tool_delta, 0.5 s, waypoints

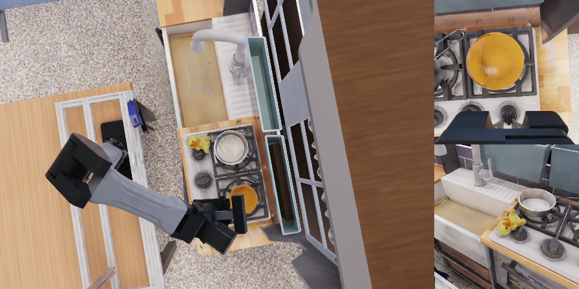R -33 929 -135, 32 95 5, 10 1 -99, 14. Camera 962, 0 100 5, 100 0 0

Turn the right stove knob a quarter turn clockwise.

R500500500491500524486
